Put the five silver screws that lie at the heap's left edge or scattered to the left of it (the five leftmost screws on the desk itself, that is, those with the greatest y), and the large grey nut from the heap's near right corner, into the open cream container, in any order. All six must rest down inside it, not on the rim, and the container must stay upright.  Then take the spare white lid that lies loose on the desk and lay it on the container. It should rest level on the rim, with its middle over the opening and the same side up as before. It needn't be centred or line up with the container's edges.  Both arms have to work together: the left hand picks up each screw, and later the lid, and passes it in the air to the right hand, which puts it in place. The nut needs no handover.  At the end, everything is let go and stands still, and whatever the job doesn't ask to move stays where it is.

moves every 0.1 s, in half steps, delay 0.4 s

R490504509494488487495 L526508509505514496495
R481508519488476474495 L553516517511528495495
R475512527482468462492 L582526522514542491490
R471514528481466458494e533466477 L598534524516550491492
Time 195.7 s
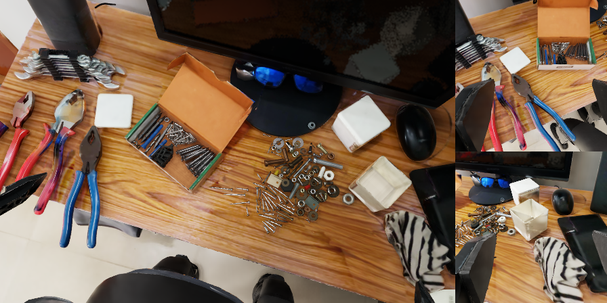C574 R570633241489527596599506510080e539639182 L438616278552560561577498436080e411612220

R469514529481464458492e537460476 L604536524516554491488e505520528
R467512529483462459494 L605538526518556492491e503510535
R466508532486462461492 L606540524516556499486
R471512528483464459494 L607542521516554503489
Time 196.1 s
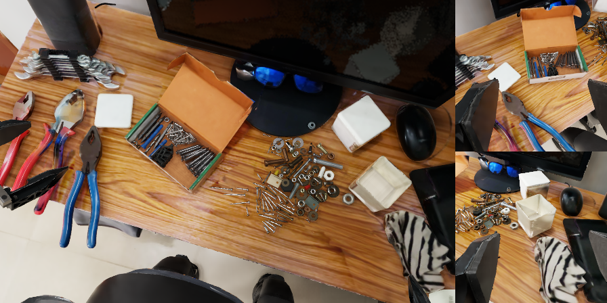C574 R567635245480539590596490526072e543637181 L450619282567552554563500422069e411616224

R473514527482466457492e550458505 L605550507509550516483
R474512529482466457494e554452510 L600556498504546526488
R474512529483464459492 L586558486499536538485
R475512529484466461494 L571560478495526544490
